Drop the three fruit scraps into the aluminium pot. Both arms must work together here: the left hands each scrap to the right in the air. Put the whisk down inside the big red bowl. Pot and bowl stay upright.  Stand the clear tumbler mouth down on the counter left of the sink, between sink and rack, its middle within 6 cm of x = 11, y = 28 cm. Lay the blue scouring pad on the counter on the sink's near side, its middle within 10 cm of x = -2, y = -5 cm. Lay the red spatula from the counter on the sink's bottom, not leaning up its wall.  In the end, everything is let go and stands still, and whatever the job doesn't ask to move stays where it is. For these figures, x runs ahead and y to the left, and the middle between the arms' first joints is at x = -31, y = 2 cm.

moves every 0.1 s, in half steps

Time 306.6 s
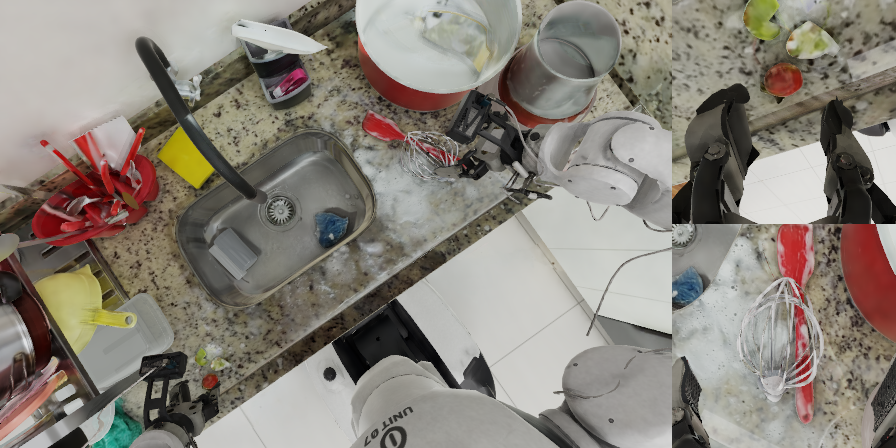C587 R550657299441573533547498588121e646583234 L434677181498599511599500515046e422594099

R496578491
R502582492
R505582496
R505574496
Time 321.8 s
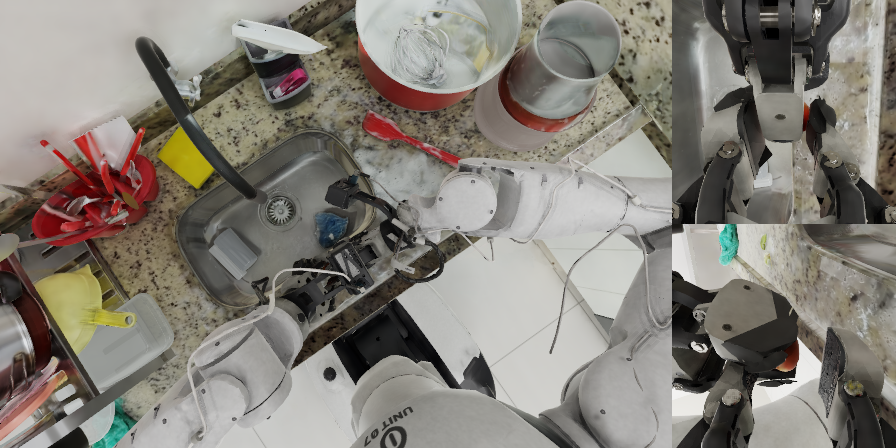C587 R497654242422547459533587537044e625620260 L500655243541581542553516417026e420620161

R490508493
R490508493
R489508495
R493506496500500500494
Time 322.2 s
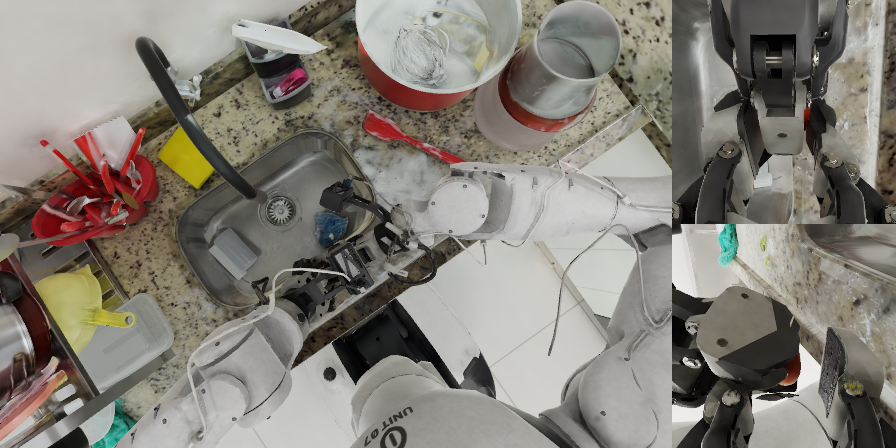C587 R495655241422547459533587537043e623622261 L500655243541581542553516417026e420620161

R498502499500500500494
R500502500500500500488
R500502500500500500488
R502502501500500500488
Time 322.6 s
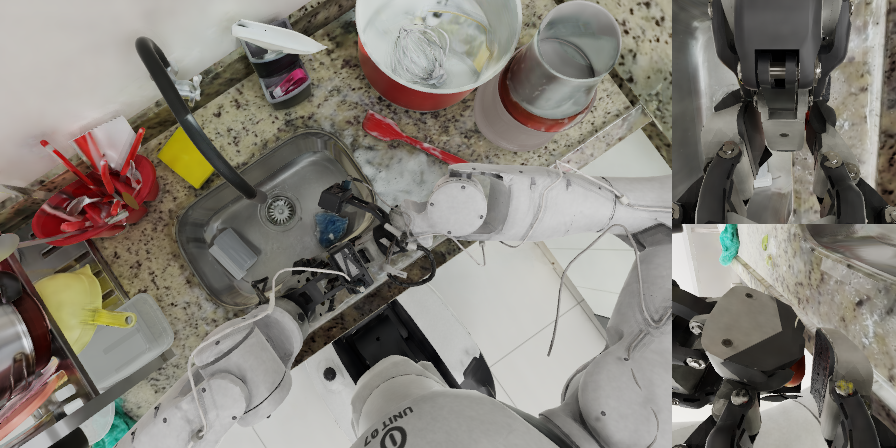C587 R495655240422547459533587537029e623622261 L499655243541581542554516417026e420620161

R501502503500500500488
R503504504501500498488
R503504504501500498488
R503504504501500498494
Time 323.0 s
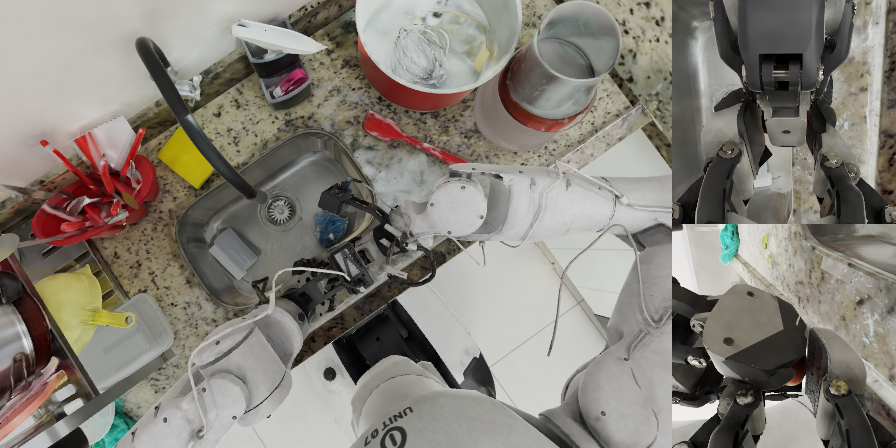C587 R495655240422547458532587537022e623622261 L499655243541581542554515417026e420620161

R500502504500502500488
R500502504500502500494
R501502503500502500489
R501502503500500500494
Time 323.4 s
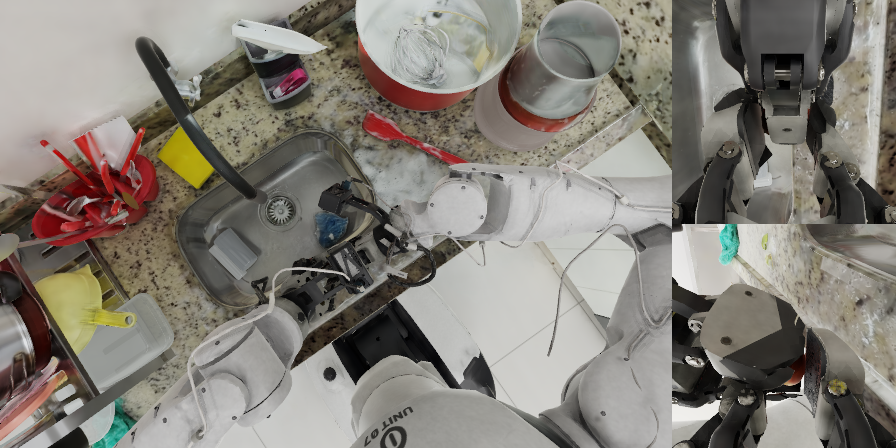C587 R495655240422547459533587537020e623622261 L499655243541581542554516417026e420620161

R501502503500500500494
R501502503500500500494
R501502503500500500504
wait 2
L500500500500500500514
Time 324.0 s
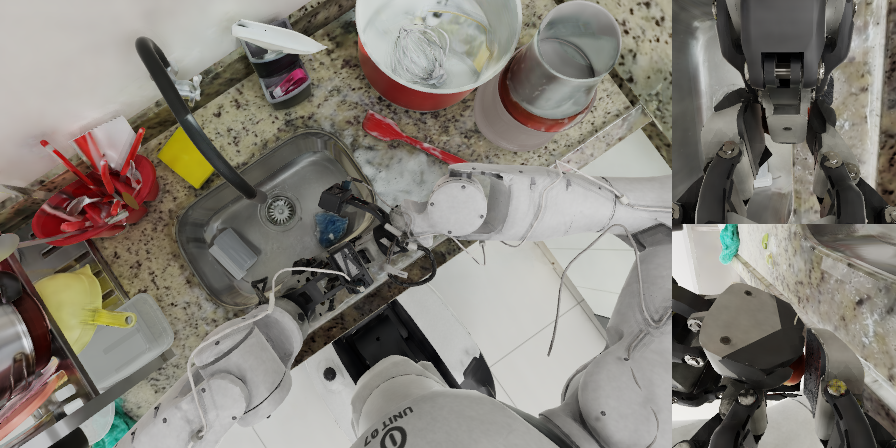C587 R495655240422547458532587537019e623622261 L499655243541581542554516417028e420620161

L500500500500500500512
R501500503501500498504 L500500500500500500507
R499496497500500500504 L497504501
R498494495 L486498493
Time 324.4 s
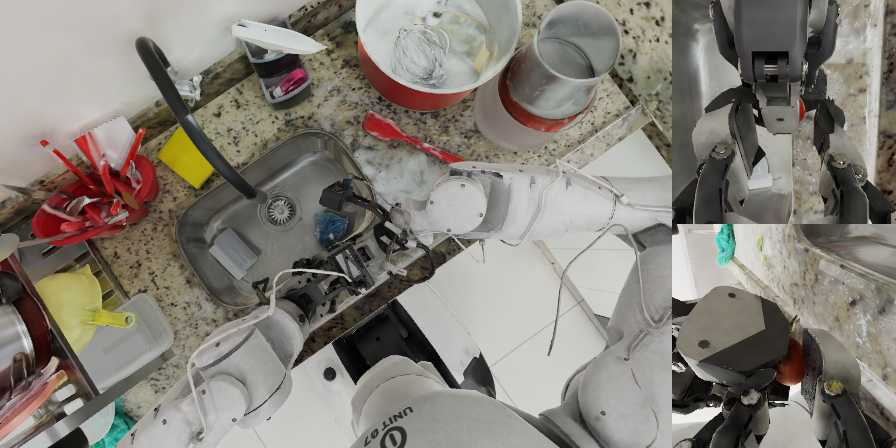C587 R496656241422548459534586537015e623622261 L500655243542581542553516417037e420620161

R498494495 L472494484
R516486508 L461496475497492501518e480480460
R535478520 L456500471493488501518e480478456
R545476539507502499500 L456508468490486502512
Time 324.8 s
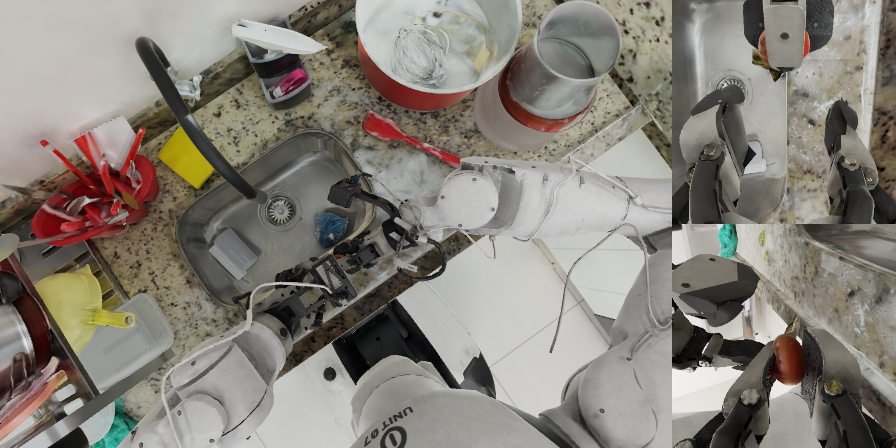C587 R500654243422548459534587537015e627619259 L493654237540582541557513419053e417617153

R549474550513502497500 L455512470490486502500
R543474551513504497500 L460510473493486501500
R542476553513504497500 L462512474493484501500
R545478557514504498500 L463514472490484502500
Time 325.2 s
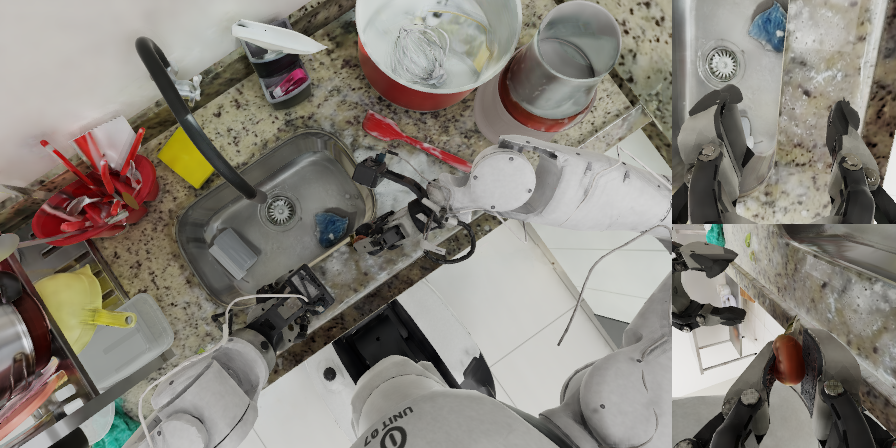C587 R510650252423553463537583543015e634614255 L485656232535584540565509424055e415615146

R547476562514506498500 L461516471488484501500
R529482540509504500500 L475510483493490501500
R527482539510504498500 L475510483493490501500
R540482545513502497500 L470512476491486500500e494480468
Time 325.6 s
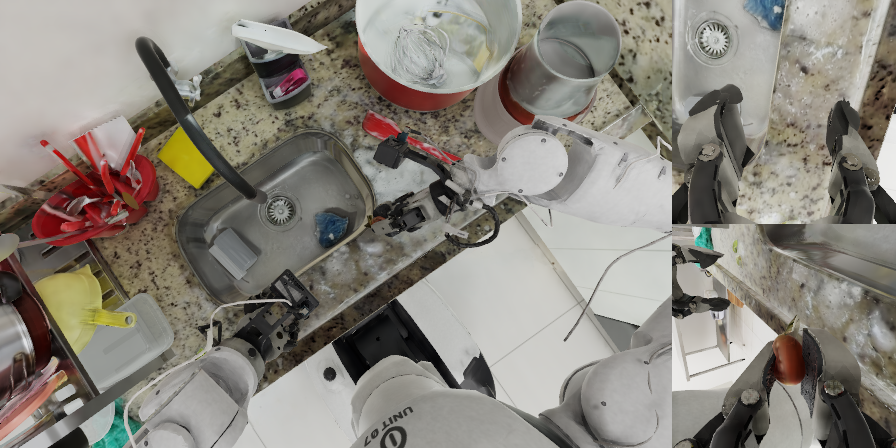C587 R517648260424556468539579547015e638610251 L480657227532587538571505429055e414614141

R549476559514504498500 L461514471491484500500e493476461
R530482538510504498500 L473510482495490502500
R529482540510504498500 L476510481495490502500
R542480546513504497500 L470514476491486500500
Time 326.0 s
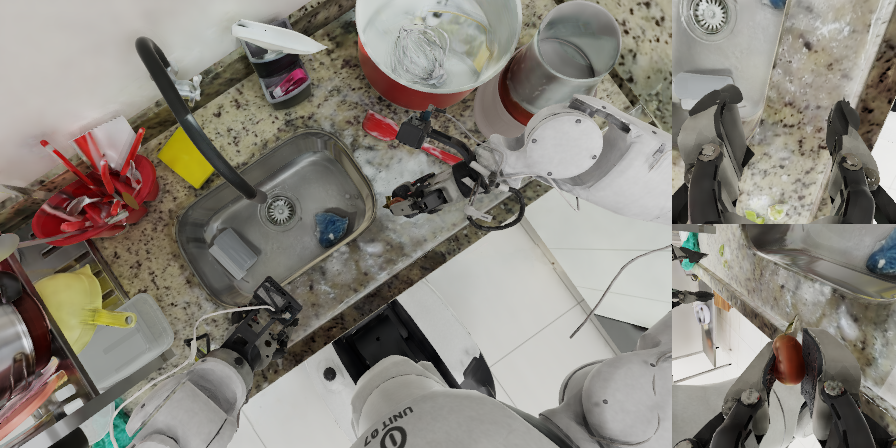C587 R525646268425560473541575552015e641607247 L474659223529588537576502435055e413611135

R550476559514506498500 L462516469488484501500
R528482537509504500500 L476512481493490501500
R530482538510504498500 L476510481493490501500
R543478544513502497500 L471512474490486502500
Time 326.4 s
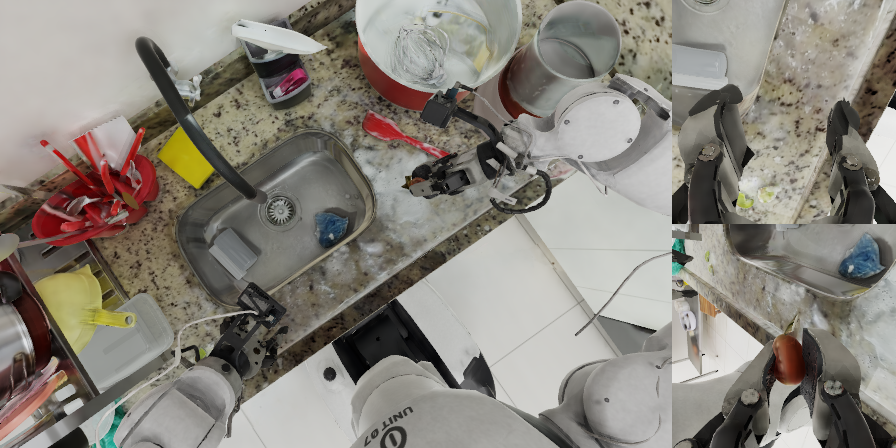C587 R532644275425563478543571555015e643605245 L470661219527590534580499440055e413609130

R551474558514506498500 L462514469490482502500
R530482538510504498500 L476510481495490502500
R531482536510504498500 L476510481493490501500
R541478543513504497500 L473512475491486500500e502482474
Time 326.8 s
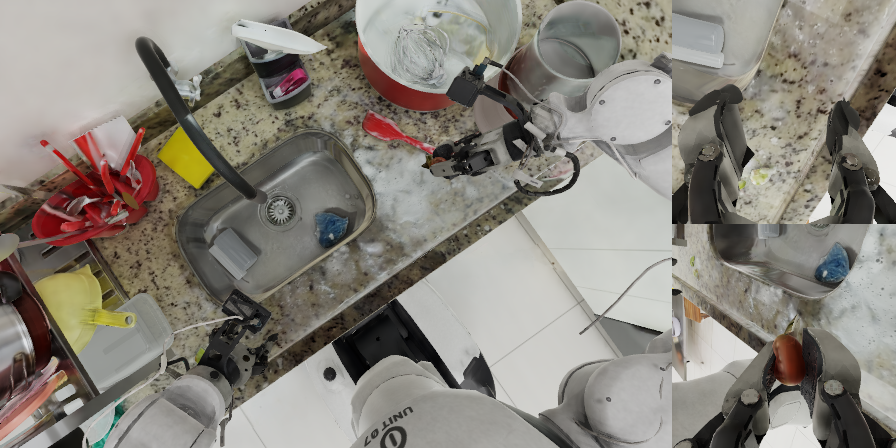C587 R541641284426566485547566559015e645603242 L464663214523592531586496449055e413608125

R552476556514506498500 L464514470490482502500e503478468
R531480536509504500500 L476510481495490502500
R532482534510504498500 L478510482495490502500
R543480542513502497500 L474512476493486501500
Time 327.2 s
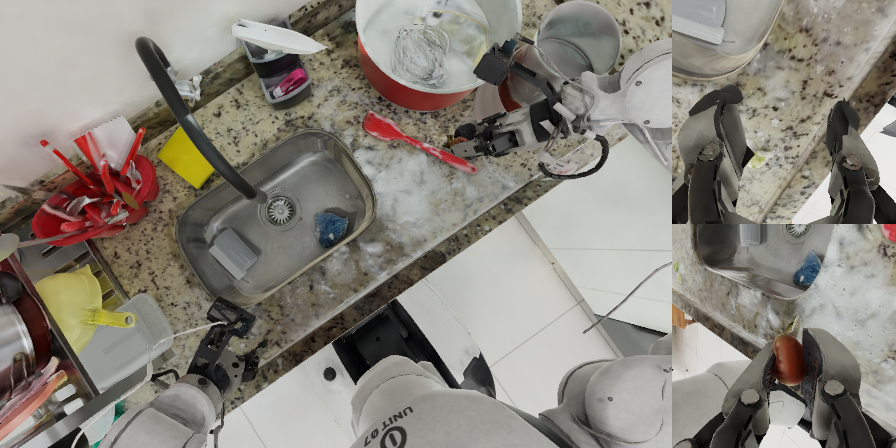C587 R549639292428568491549560563015e647602240 L459664210520593530590495456055e414605120

R555476555514506498500 L468514470490484502500
R531482536509504500500 L480512478493490501500
R532482534510504498500 L480512478493490501500
R543480542513504497500 L473514473491486500500
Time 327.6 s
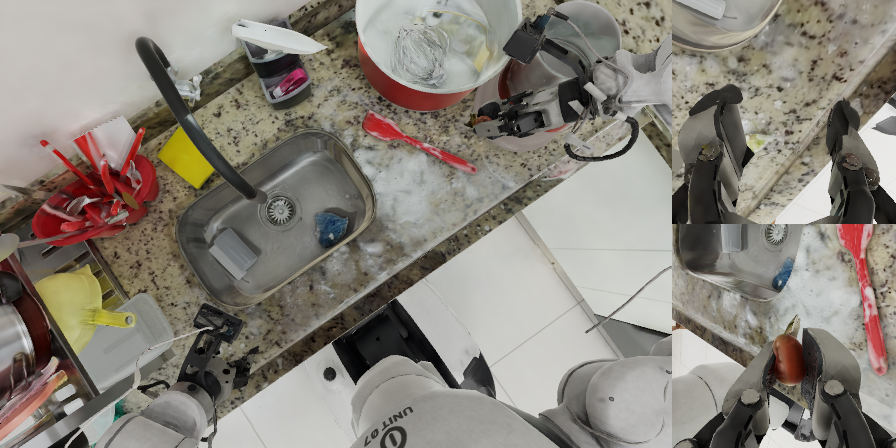C587 R556637298429570496551556565015e647602239 L455666207517595527593494463055e415604117

R554476552514506498500 L469516468488482501500
R533482533509504500500 L480512481493488501500
R533482533508504497500 L480510481493490501500
R544482541511502497500 L474512476492486503500
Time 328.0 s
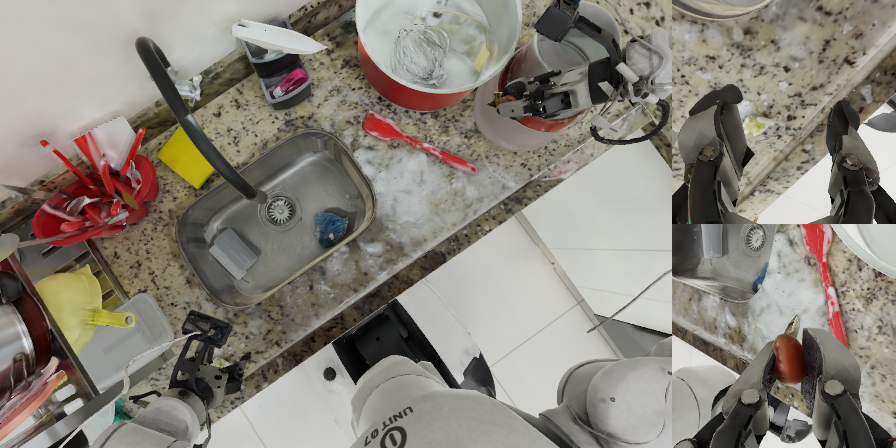C587 R567635307431572503555549568015e648601238 L450668202514596524596493472055e416602113

R554478552514504498500e500490500 L470516471490482502500
R532484534509504500500e501490498 L483512480493488501500
R536496530508504497500 L483512480493488501500
R548496538512504495500 L479514476492486503500
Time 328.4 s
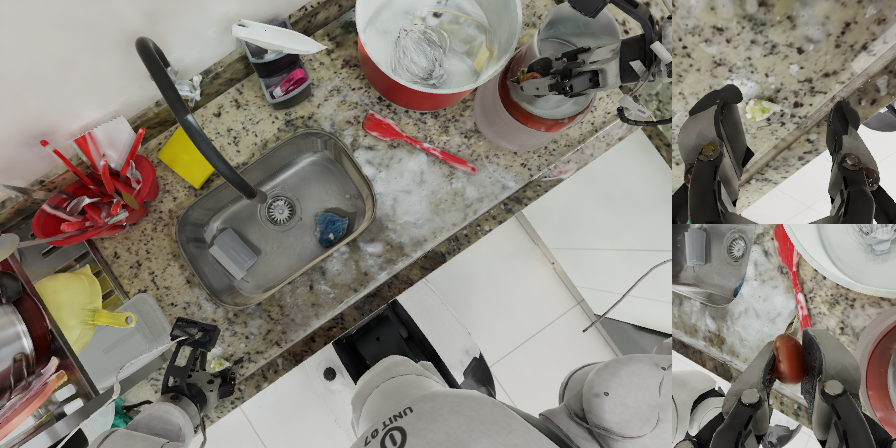C587 R575632315432572511556542571015e648600238 L446670198511597521598493481055e417602110

R559492548512506495500 L477516470492484503500
R535492529505504498500 L485510481495490502500
R532494530507504499500 L487512482495488502500
R545496539511502497500 L482514477494484504500
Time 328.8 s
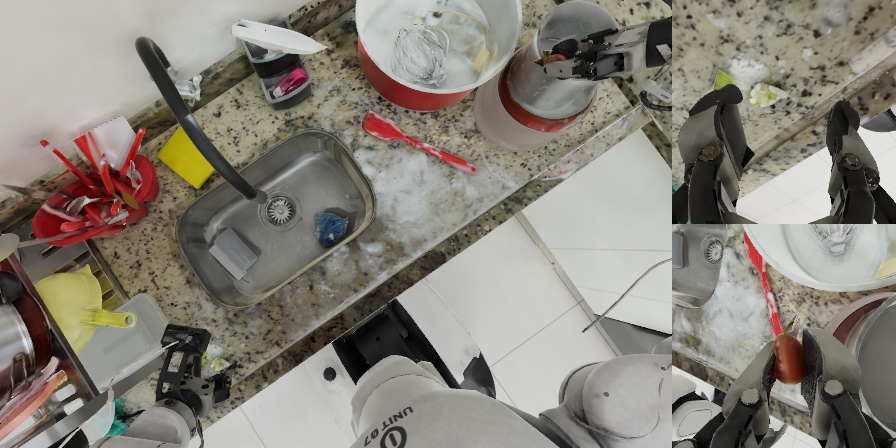C587 R583631321434574516559537571015e647601238 L443671195508598519599494489055e417601108

R557496547513504496500 L481516472492482503500
R532494530508502497500 L489510483495490502500
R532498530508502497500 L492512485495490502500
R543504540511502497500 L492514485494486504500
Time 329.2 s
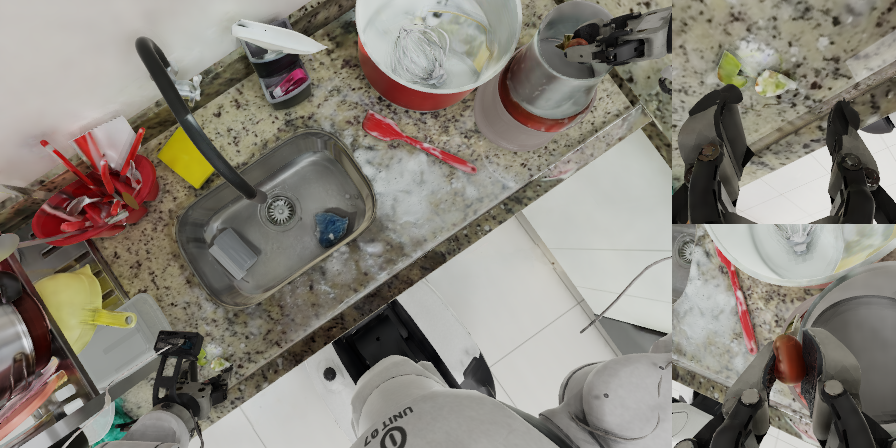C587 R593633329438575522562529573015e646602240 L440673192505599516600495500055e418600106

R557508547513506497500 L492516480494484504500
R532502530509504500500 L496510487496492503500
R527510523505502498500 L497510489496492503500
R527520525506500496500 L496510491496490503500
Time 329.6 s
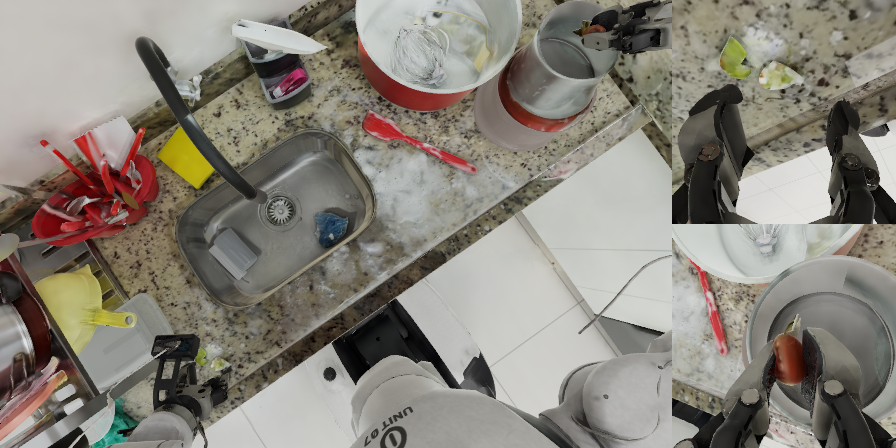C587 R601635335440575528563523574015e645602242 L439675190501599514600498507055e418600106

R529522526506502496500 L497510489496492503500
R524520519 L497510492496494503500
R518518514502502496500 L499508493
R514518512 L499508493497496501500
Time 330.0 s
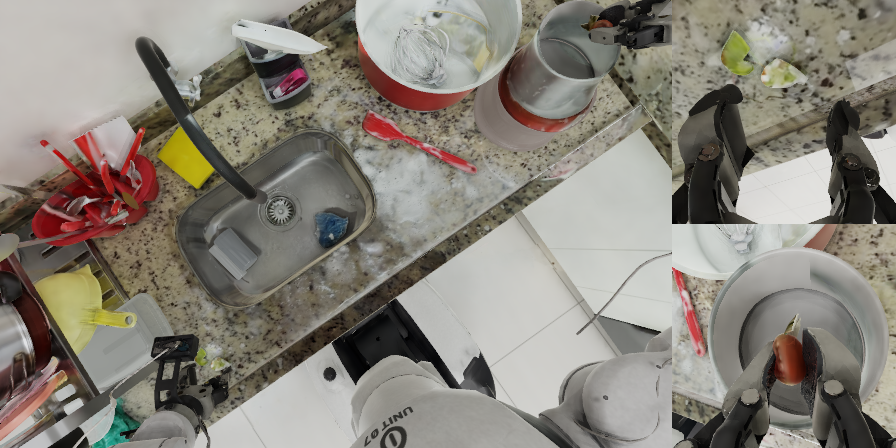C587 R606638339442575531565519574015e645603243 L439676189499599513599499511055e418600106

R509514509501500498500 L499508493497494501500
R508514506 L498506495
R506512505501500498500 L500506496499496502500
R508512506 L500506496
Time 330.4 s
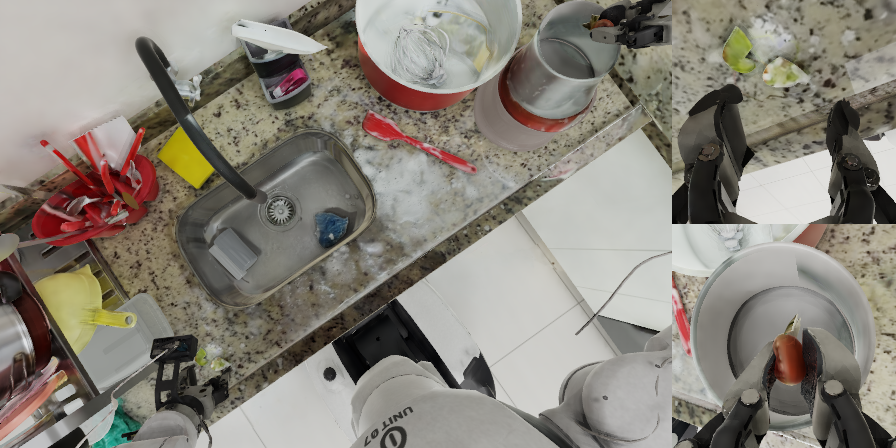C587 R608640340443576532565518574015e644604243 L439677189498599512599500513055e418601106

R506512505501500498500 L500506496497496501500
R506512505 L497506496
R503508504 L500506496
R501506503 L498504495
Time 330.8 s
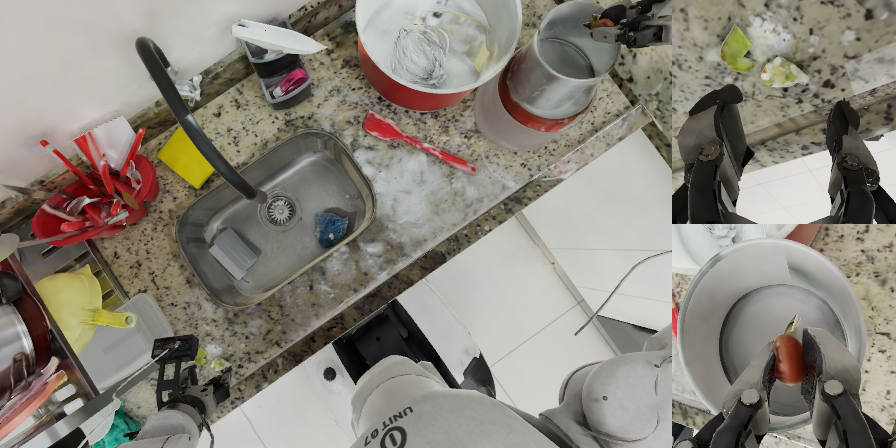C587 R609641341443576533565517574015e644604244 L439677189498599512599500514055e418601106

R498504499 L497504496
L499504497
hold
hold
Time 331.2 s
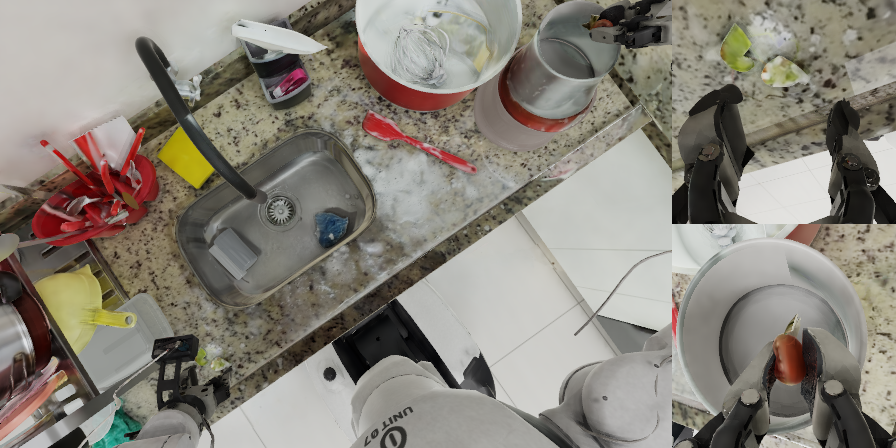C587 R609641341443576532565517574015e644604244 L439677188498599511599501515055e418601106

hold
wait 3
R500500500502500501526 L501516498
R500500500502500501526 L501532498
R500500500500500500518 L502544496
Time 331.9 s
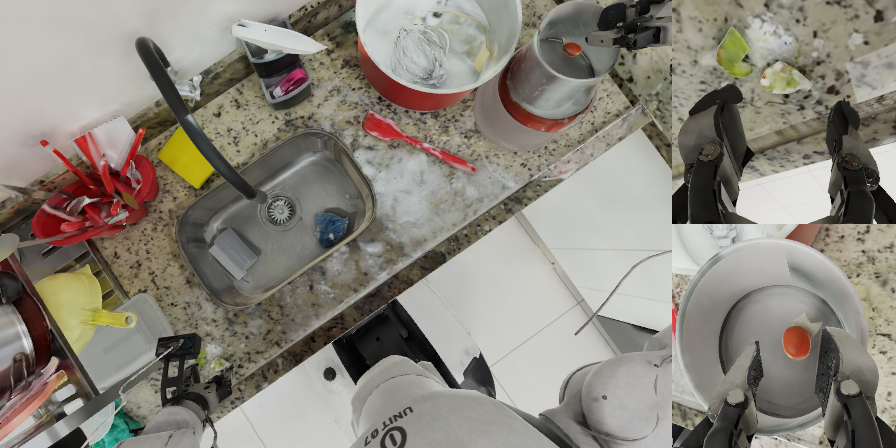C587 R609642341443576533565517574039e644604244 L439682188497599512599501515055e418602107

L502548496
L502536496
L503524499
L501518503
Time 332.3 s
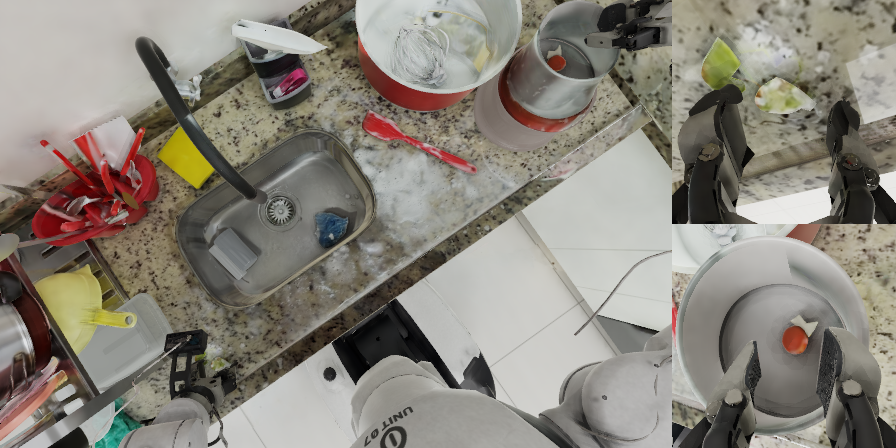C587 R609642341443576533565517574040e644604244 L439688188498599511599501515055e418603108

L500516500
L500510500500500500495
L500504500500500500495
L500504500500500500495
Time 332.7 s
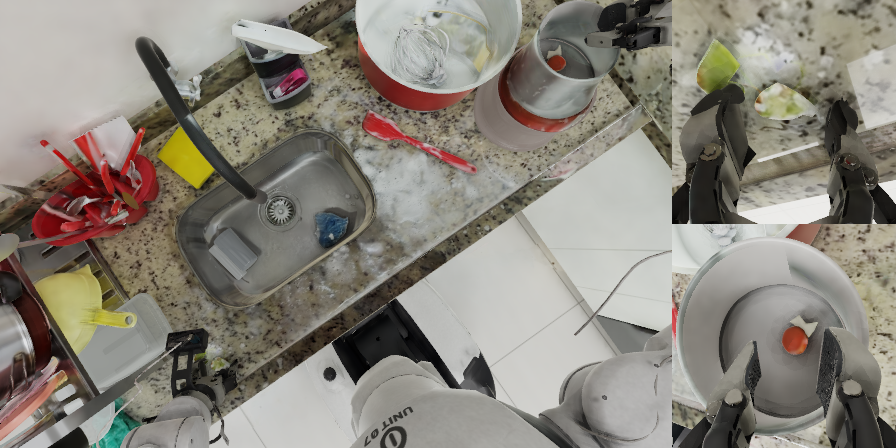C587 R609642341443576533565517574040e644604244 L439689188497599511599501515053e417604108

L503500499501500498495
L503500499501500498495
L503500499500500500495
L503500499500500500495
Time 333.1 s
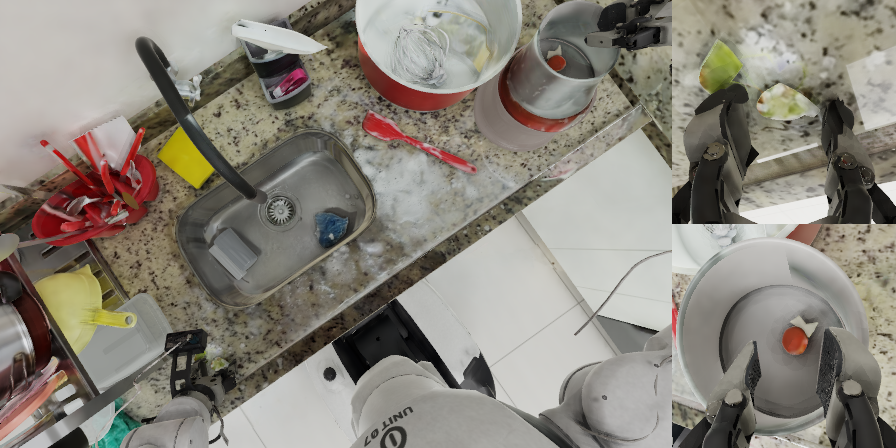C587 R609642341443576533565517574040e644604244 L438689188497599512599501516047e418604108

L504500500500502500495
L503500499500500500495
L503502499501500498495
L501502498500500500495
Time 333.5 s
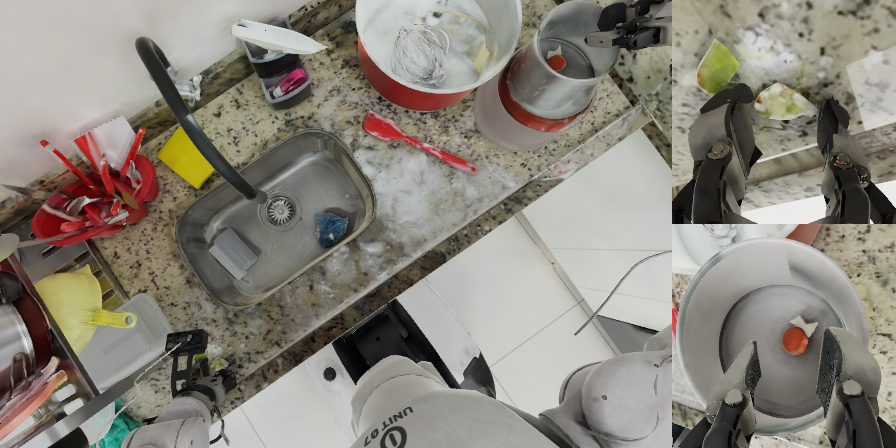C587 R609642341443576533565517574040e644604244 L439689188497599512599501516041e418604108

L503500499500500500495
L503500499500500500495
L501502498498500499495
L500502500498500499495
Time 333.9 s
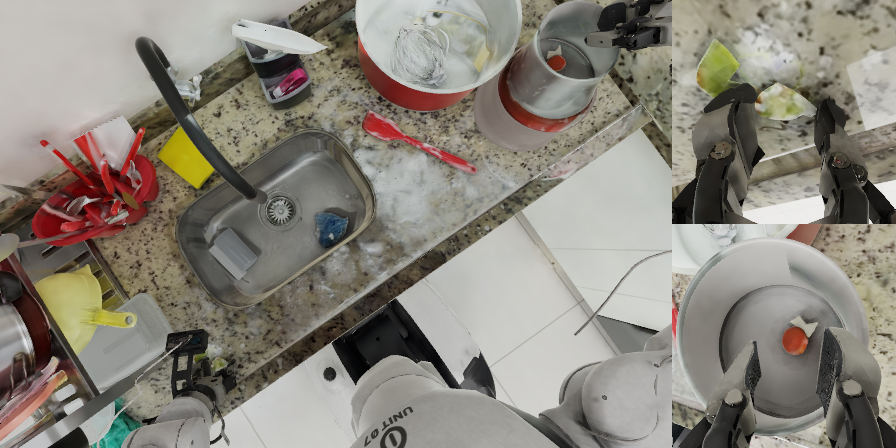C587 R609642341443576533565517574040e644604244 L439689188497599512599501515038e418604108

L500500500500500500495
L501500498501500498495
L501488498501500498508
L501476498
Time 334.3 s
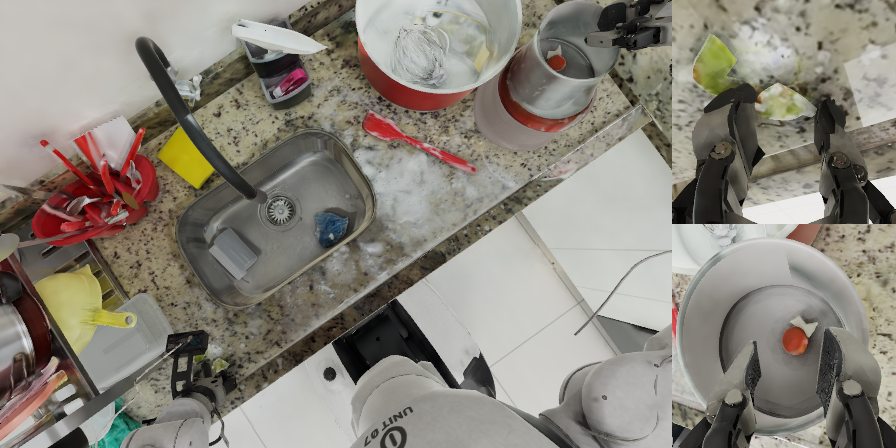C587 R609642341443576533565517574040e644604244 L439688187498599511599500516038e418603108

L498470504
L496476507
L497480505
L497482505
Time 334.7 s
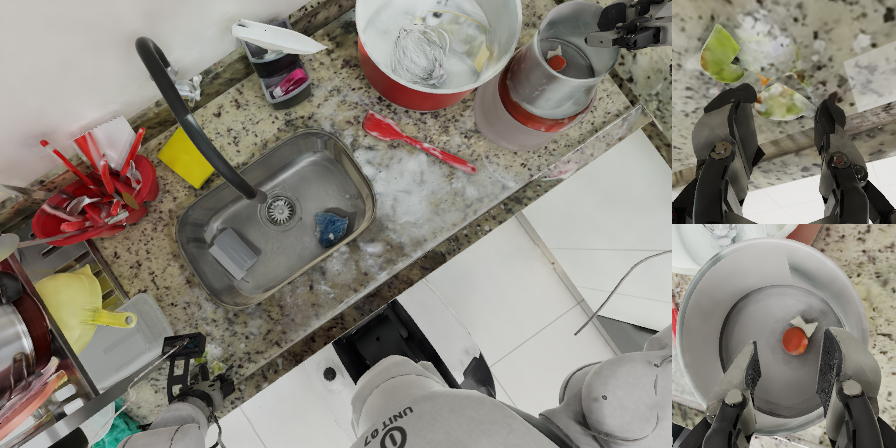C587 R609642341443576533565517574040e644604244 L439685187498599511599500516038e418602107

L497480505
L497480505
L495482504
L495482504
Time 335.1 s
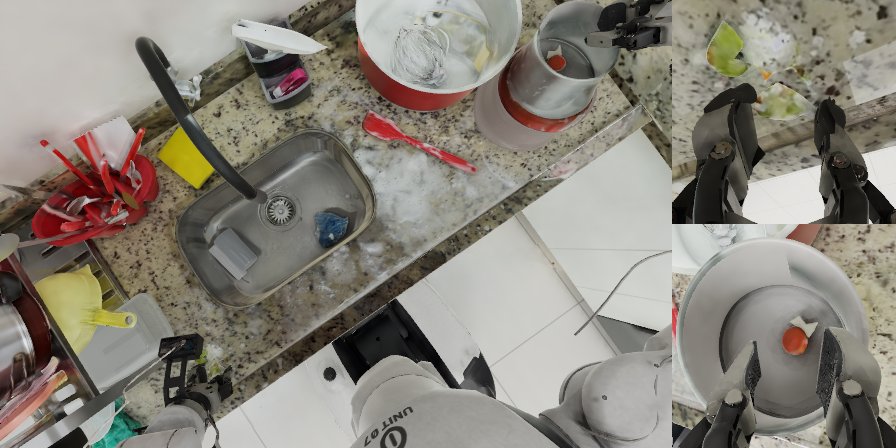C587 R609642341443576533565517574040e644604244 L439682187498599511599500516038e418602106

L498486504
L498492504
L498494504
L498494504
L498494504
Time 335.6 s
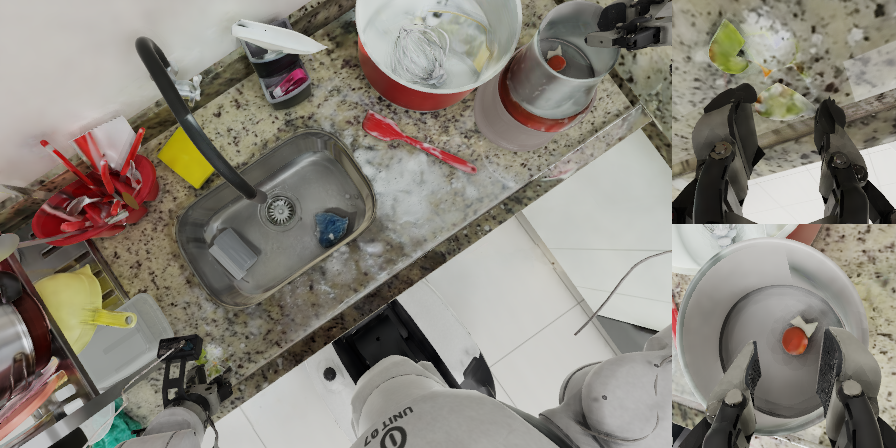C587 R609642341443576533565517574040e644604244 L439681187498599511599500515038e418601106

L498496504
L496498503
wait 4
R484494487496498500496 L501494503501506498500
R466488474493498501500 L502490505502512496500
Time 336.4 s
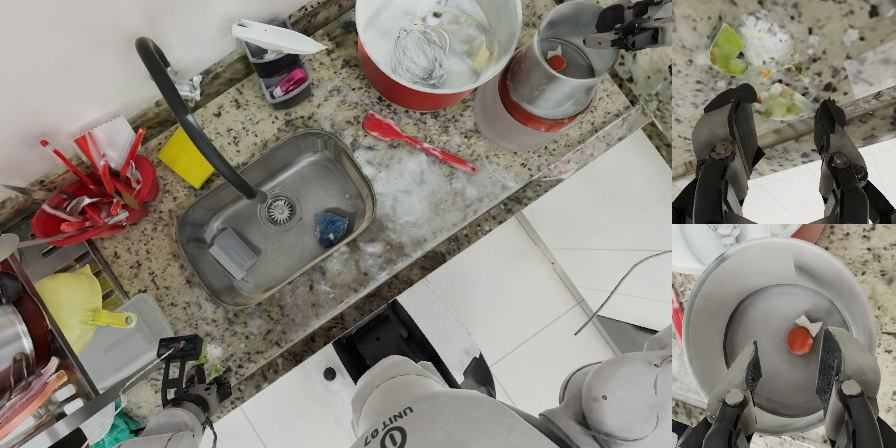C587 R608642341443576532565518574040e644604244 L439680188499599512599499513038e418601106

R451480464492496503500 L503488508502514496500
R449478458491496504500 L503488511502514496500
R450480461491496504500 L505488512504512497500
R449480458490496502500 L508488515505514496500
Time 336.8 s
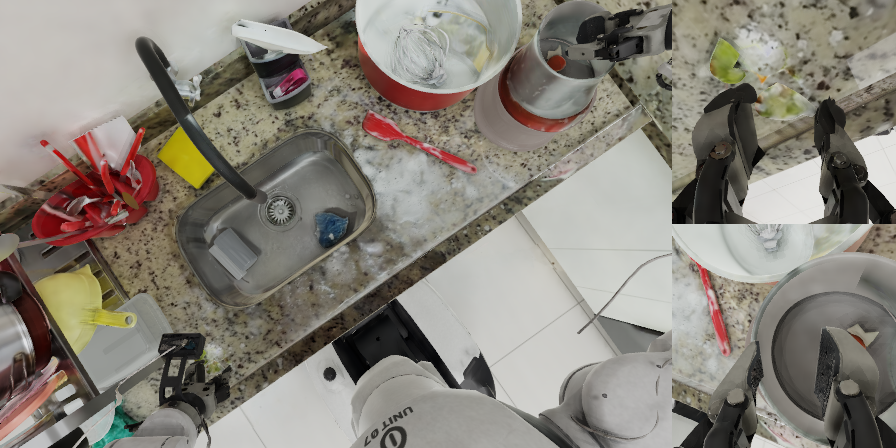C587 R598638333440576525563525573037e646602241 L440678190503599514600497504038e418601106

R446478457490496502500 L511488517505516496500
R442476455491494504500 L511486522506516496500
R467486472495496502500 L509492513504510497500
R469490473495496502500 L511492517504510497500
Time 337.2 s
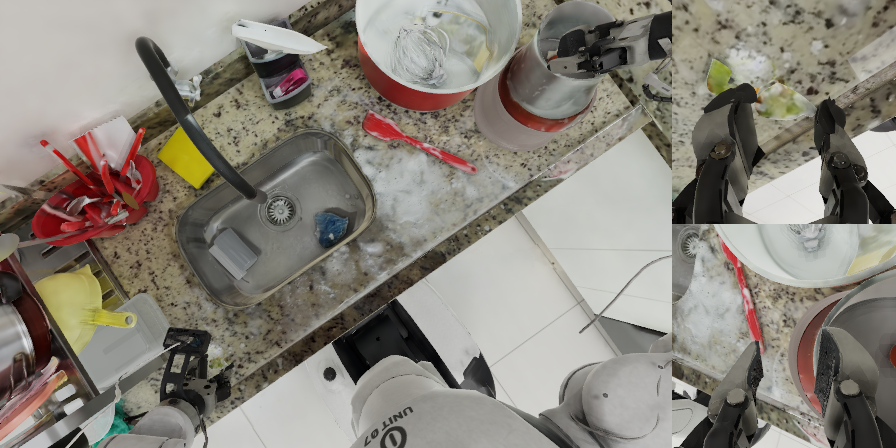C587 R587635325438576518560532573037e646602240 L443676193507598516600494492038e418601107

R455488461492498503500 L519490523505516498500
R444486451489496503500 L522486527506518496500
R466490469495496502500 L512492515504510497500
R468494470495496502500 L514492516504510500500
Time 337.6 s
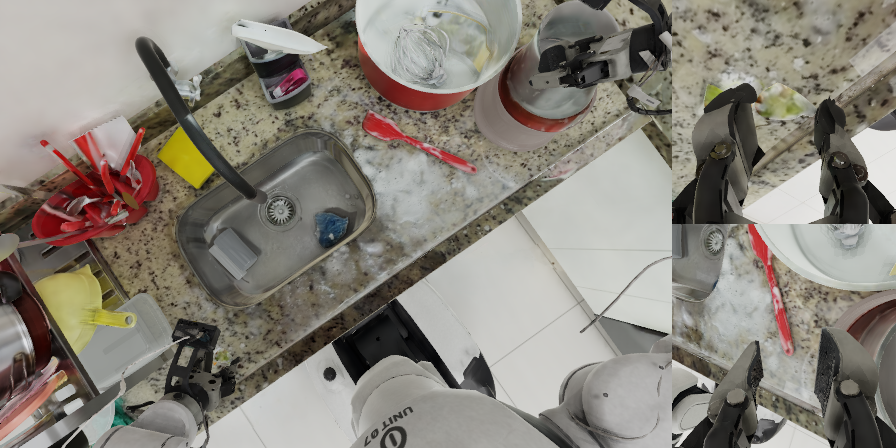C587 R578633318436576512558538572037e647601240 L446674197511598519598493483038e417602110

R456494459491496504500 L524490523507516499500
R445494449488494505500e503486495 L531486532508518497500
R468498470495498502500e503486495 L520492519505510498500
R470510467492498498500 L520492519505510498500
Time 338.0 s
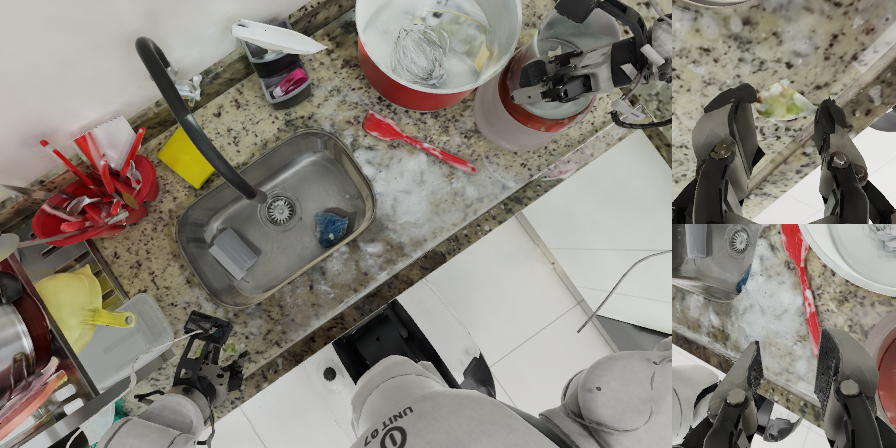C587 R570631310433574507556544571037e647600239 L450672201514597522596493473038e415603114

R458512454488498501500 L527490525507516499500
R448510444485494503500 L535486533510518498500
R471512465491496500500 L520492522505510498500
R471512465491496500500 L520492522505510498500
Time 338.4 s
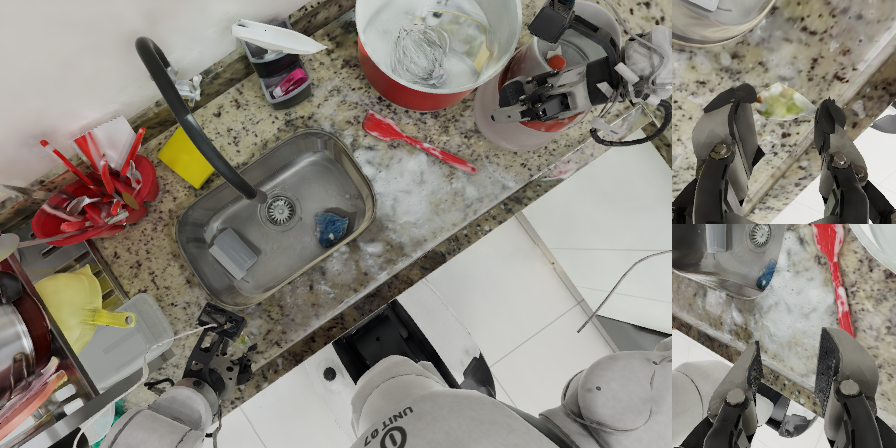C587 R562632303432573500553549569037e647600239 L456670206517595525593493464038e414605118

R458514454487496503500 L528490528509514500500
R449516442485496503500 L535488532511518501500
R470514462491496500500 L524492519505512498500
R470514462491496500500 L525490522505510498500
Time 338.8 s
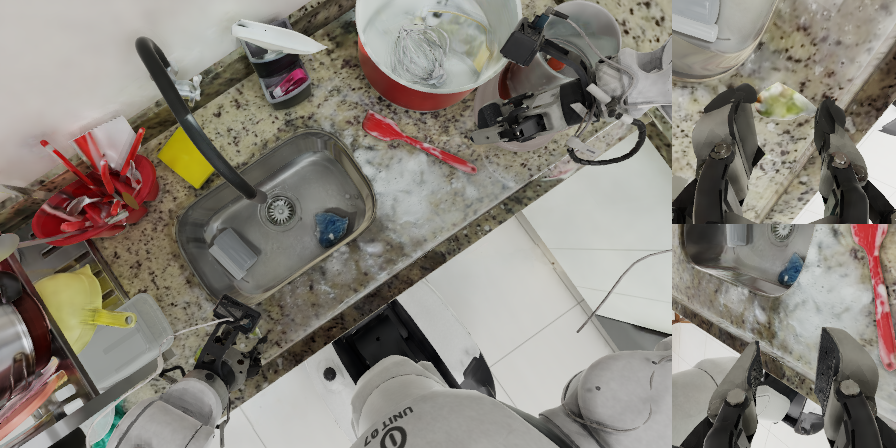C587 R554633295430571494551555566037e647600239 L461668211520594528589495455038e414606123

R459516452487496503500 L530488529509514500500e495496531
R450518441485494503500 L539486533512518499500e494498538
R470516462491496500500 L522494518504510500500
R470516462491496500500 L524494519504510500500
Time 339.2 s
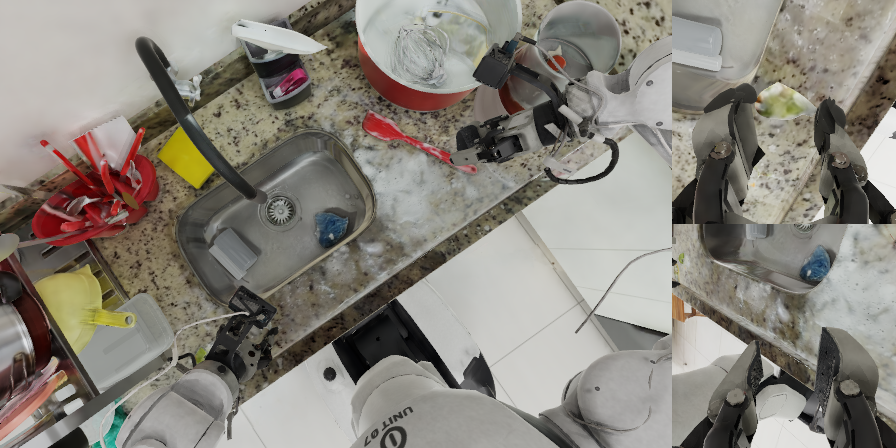C587 R546634286429569488548561563037e646601240 L467665216523592532585497447038e413606128

R459516452487498503500 L531492527507514499500
R450520439485496503500 L540490532510518498500
R474516460490496502500 L523494521504510500500
R474516460490496502500 L524494519504510500500
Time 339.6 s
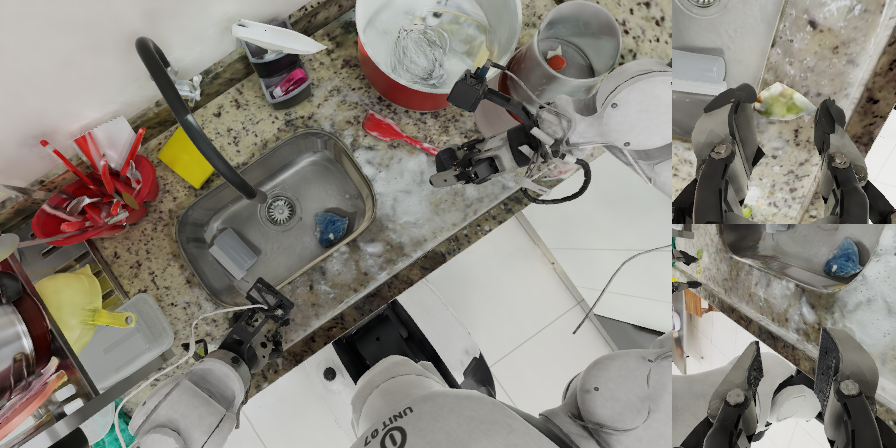C587 R538636278427566482545566559037e645602242 L472663221526590534579500439038e413608134

R462518451487496503500 L531490527509514500500
R453522438485494503500 L542488533512516499500
R471518460490496502500 L526492520507510499500
R473518461491498500500 L526492520504510500500
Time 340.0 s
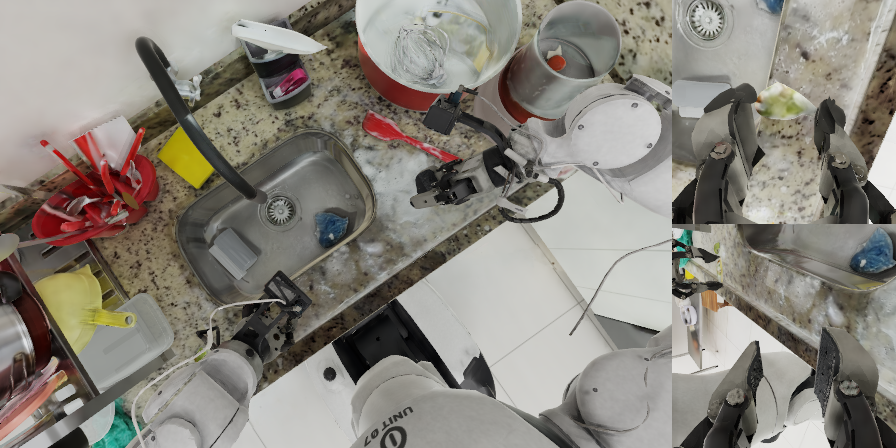C587 R531638270425562477542571556037e644604244 L478661226530588537574503432038e413609140

R460520450486498502500 L532490530507514499500
R452524435483494503500 L541488534510518498500
R474518460490496502500 L524494519507510499500
R473518461490496502500 L524492519506508501500
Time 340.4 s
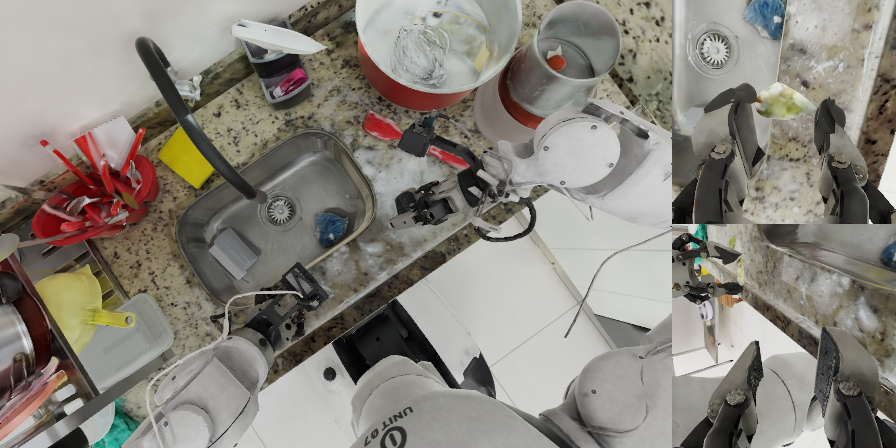C587 R523640262424559471540576551037e641607247 L484659231533586539567507426038e414610146

R460522455487498504500 L532490525509512500500
R450526439484496505500 L541488530509516500500
R474520460488496501500 L525494517504510500500
R476520468490496502500 L521496515504508500500
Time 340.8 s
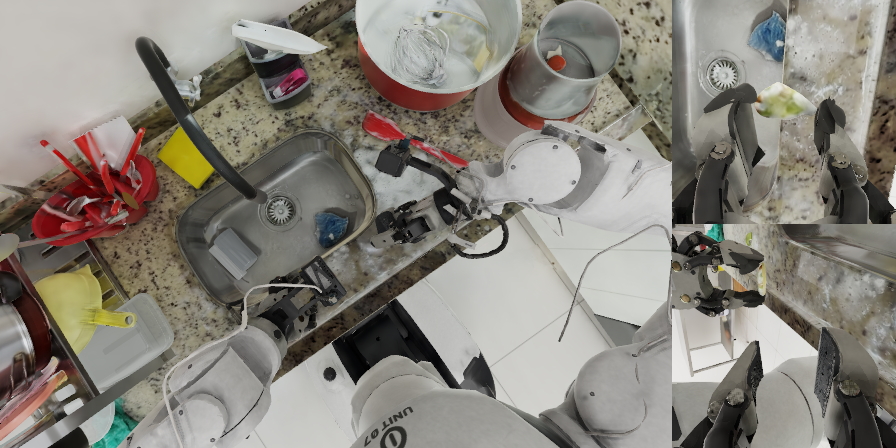C587 R515643254423554466536581546037e638611251 L490657236537584540561511422038e415611152

R470522471490498502500 L520496517504508500500
R470524467488498501500 L523496516504508500500
R477520470490498502500 L518496514504508500500
R481518475493498501500 L515498510503506499500
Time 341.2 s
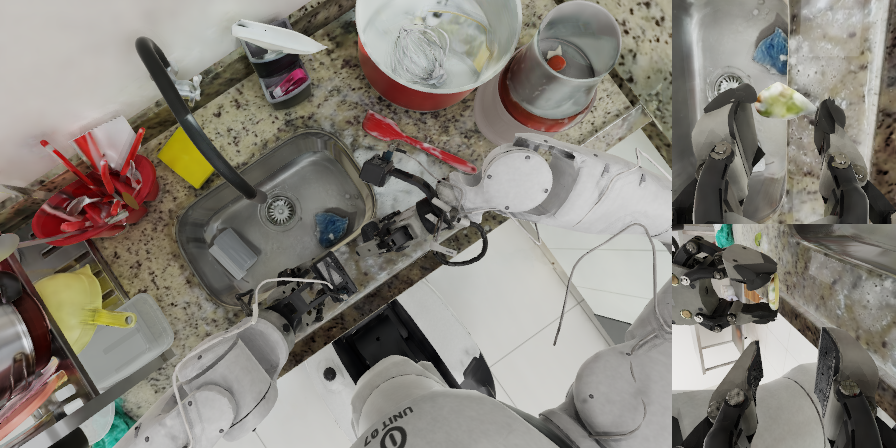C587 R510646250422550463534584542037e635615253 L494656239539582541557514419038e416611155

R484516478494498499500e487526507 L513498509503504499500
R488514485494498499500e489524503 L512498508503504499500
R491510487 L510500507502504501500
R492512489496500500500 L508500506
